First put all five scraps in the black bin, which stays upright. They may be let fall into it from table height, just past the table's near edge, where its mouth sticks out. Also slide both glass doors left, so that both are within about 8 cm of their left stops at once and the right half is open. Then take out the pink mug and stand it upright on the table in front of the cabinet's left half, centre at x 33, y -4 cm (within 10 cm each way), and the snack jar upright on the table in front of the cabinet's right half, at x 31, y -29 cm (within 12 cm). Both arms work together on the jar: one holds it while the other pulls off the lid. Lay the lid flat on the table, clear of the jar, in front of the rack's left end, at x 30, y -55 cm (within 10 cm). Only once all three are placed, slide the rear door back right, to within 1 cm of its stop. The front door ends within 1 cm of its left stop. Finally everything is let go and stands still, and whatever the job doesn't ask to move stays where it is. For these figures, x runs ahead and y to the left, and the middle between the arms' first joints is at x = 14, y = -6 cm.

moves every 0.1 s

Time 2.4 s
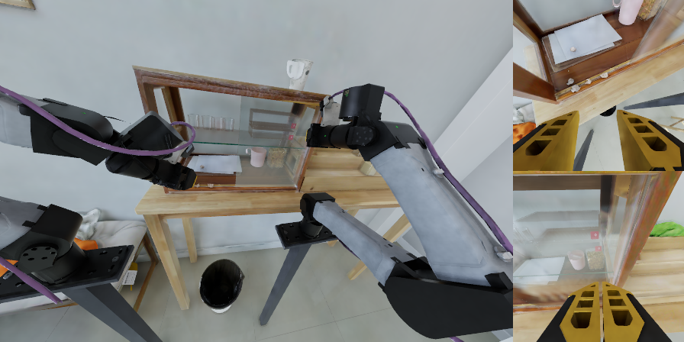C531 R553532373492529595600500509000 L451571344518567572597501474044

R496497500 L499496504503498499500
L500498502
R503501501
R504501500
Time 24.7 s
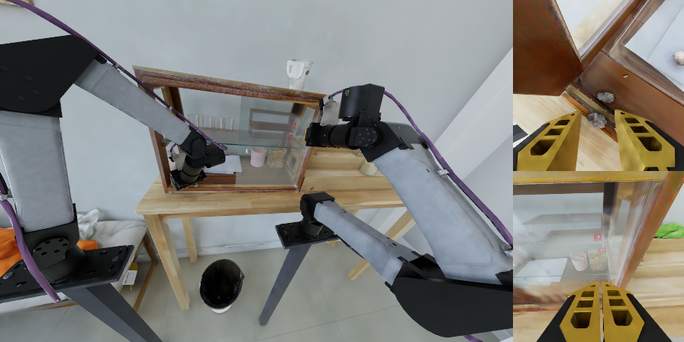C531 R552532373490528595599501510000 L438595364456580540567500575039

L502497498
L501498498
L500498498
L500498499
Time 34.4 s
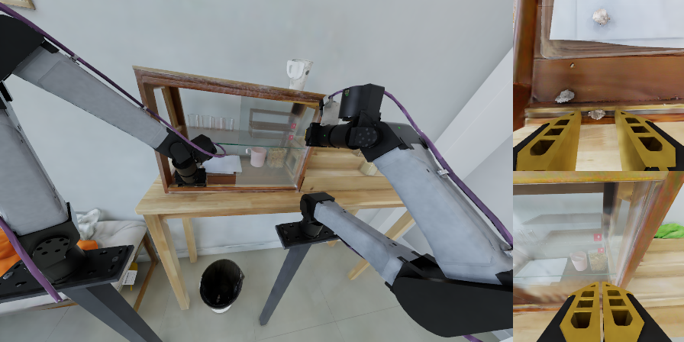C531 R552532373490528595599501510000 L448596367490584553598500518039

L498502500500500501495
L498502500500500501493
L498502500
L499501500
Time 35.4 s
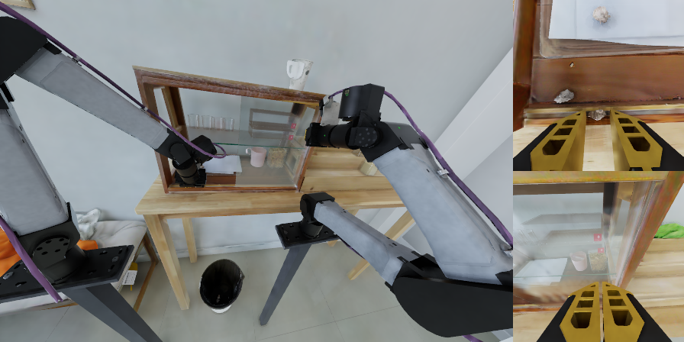C531 R552532373490528595599501510000 L448596367490584553598501517025

L499500500500499500492
L499500500500499500492
L499500500500500500492
L499500500500500500495
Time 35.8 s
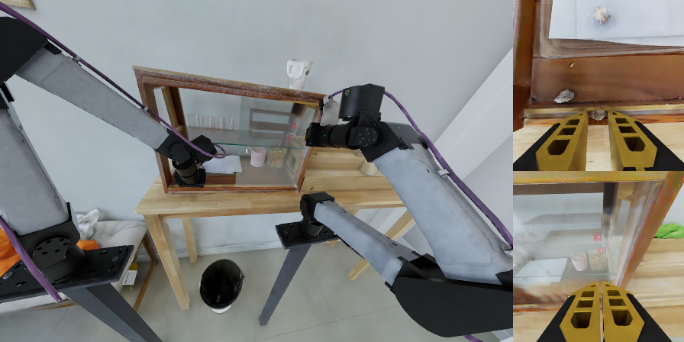C531 R552532373490528595599501510000 L448597367490584553598501517021

L499500500500500500495
L500498495501493499506
L500496490502486499500
L509496478504480500500
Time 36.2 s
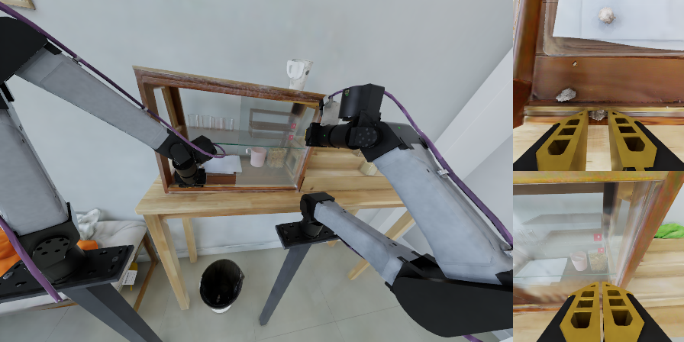C531 R552532373490528595599501510000 L447596367489584553598499522021

L517495467505478502500
L526495459508479503500
L525496456510478504500
L521496458514481505500
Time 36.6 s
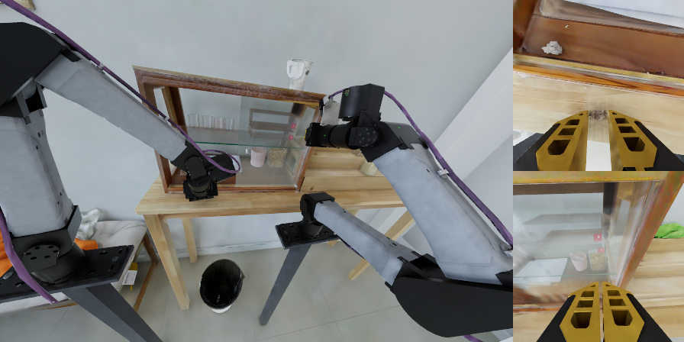C531 R552532373490528595599501510000 L458598354481581555594499535021

L518495460516484506500
L512496465515489507500
L509495471514492507500
L503494480511495507500
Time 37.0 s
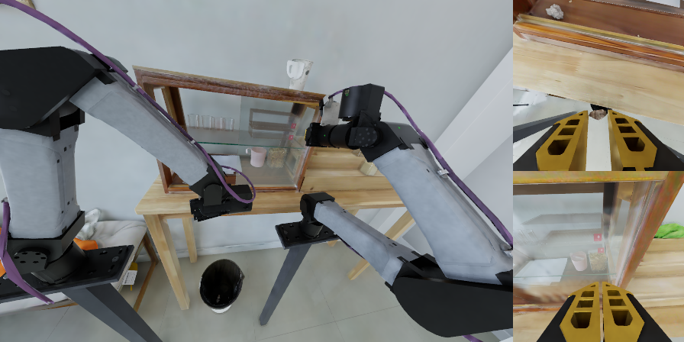C531 R552532373490528595599501510000 L467601341473574562591498542021

L500493487509497507500
L497490493506498507500
L495489497505499506500
L495488499504499506500
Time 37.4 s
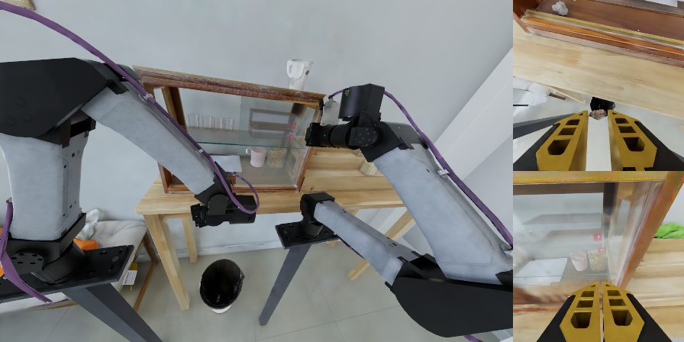C531 R552532373490528595599501510000 L468602338471571564590498544021

L495489499504500506500
L495489498503500506500
L496490498503501506500
L495491498502501505500
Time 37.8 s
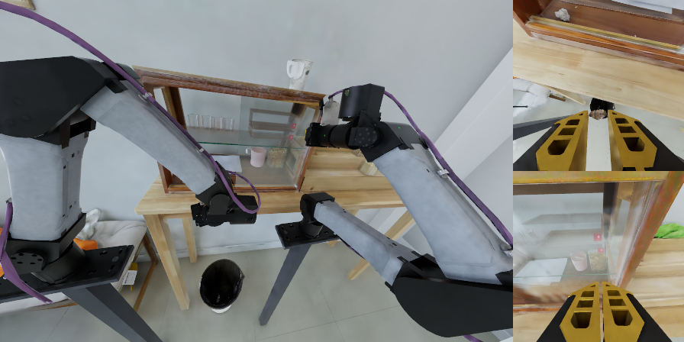C531 R552532373490528595599501510000 L468600338470569566590497544021

L494494499501500505500
L494497499500500504500
L496498499
L498500499
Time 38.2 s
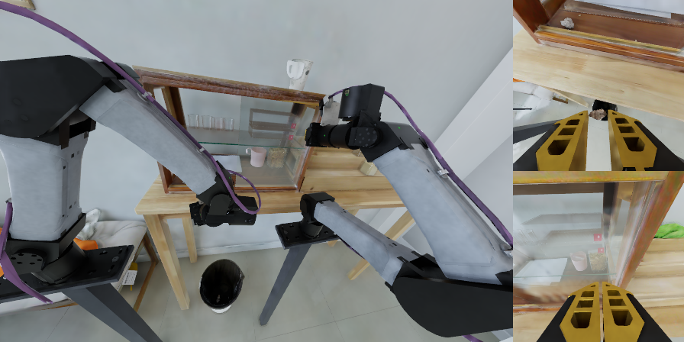C531 R552532373490528595599501510000 L467599338467567566590500544021

hold
hold
hold
hold
L496498506500499500518
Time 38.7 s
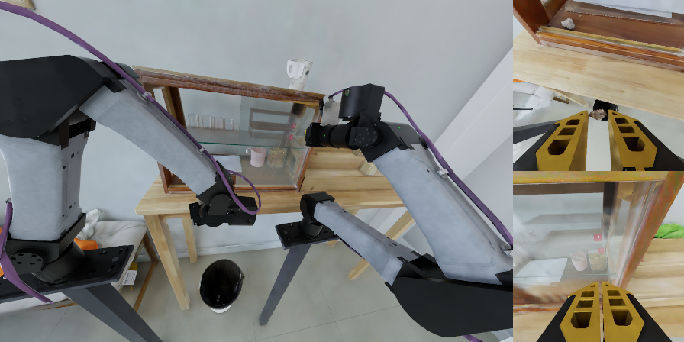C531 R552532373490528595599501510000 L467599338467567566590501544024

L491496513499499501518
L477490530499494501511
L465484545500490500500
L453478557501486498500
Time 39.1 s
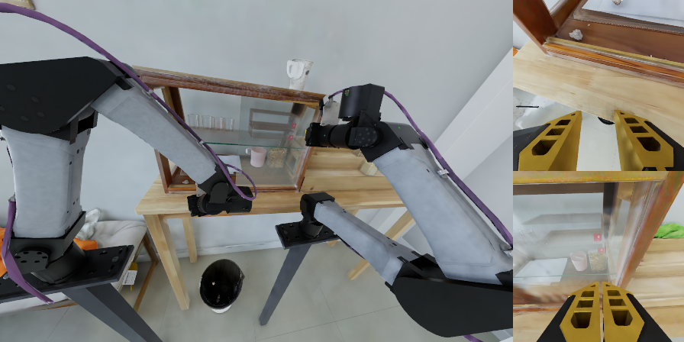C531 R552532373490528595599501510000 L461599344461567563587505550038

L450474561503485495500
L455478556504487495500
L459485551505489495500
L469493539504493496500
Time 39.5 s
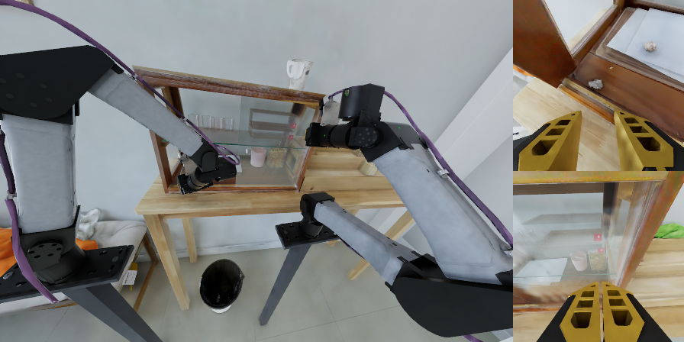C531 R552532373490528595599501510000 L443594363449568553574503568038

L478497532505495496500
L486500523505499496500
L490504518504500497500
L491507511503501498500
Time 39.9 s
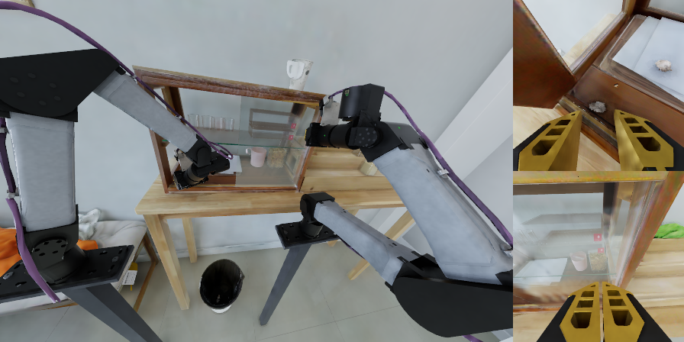C531 R552532373490528595599501510000 L438595368447568551571502570038

L492507508502500499500
L494506506
L496504506
L496503506
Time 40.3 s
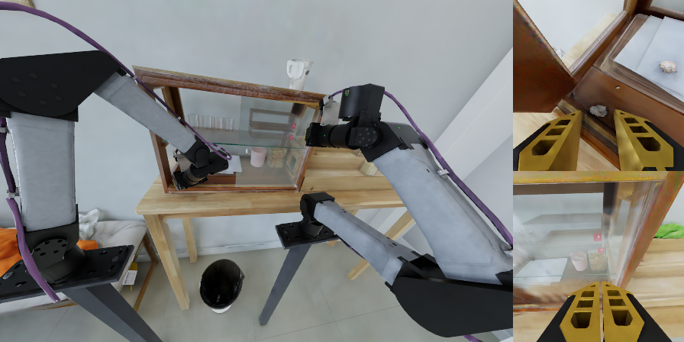C531 R552532373490528595599501510000 L437596368447567551571502570038

L496503505
L496503505
L496503505
L497503504
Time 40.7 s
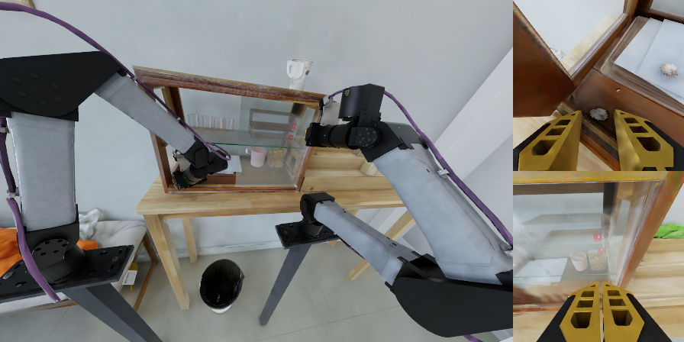C531 R552532373490528595599501510000 L436596369446566552571502570038

L500503502
L501503501
L502503499
L502503498498500497500
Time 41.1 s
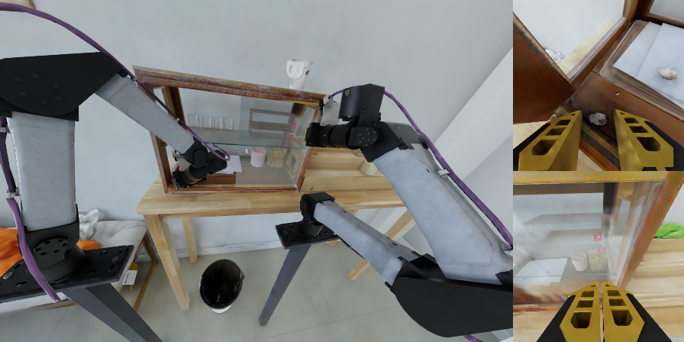C531 R552532373490528595599501510000 L435596370446565554571501570038

L502502498
L502502498
L502502498
L502502498
L502502498
L502502498
L502502498499500498495
L502502498499500499495
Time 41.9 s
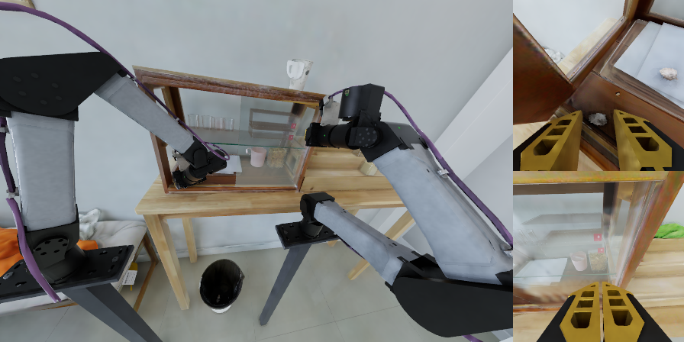C531 R552532373490528595599501510000 L435596370447566553571501570036

L502501498499500499492
L502501498499500499492
L502501498499501499492
L502501499500501500492
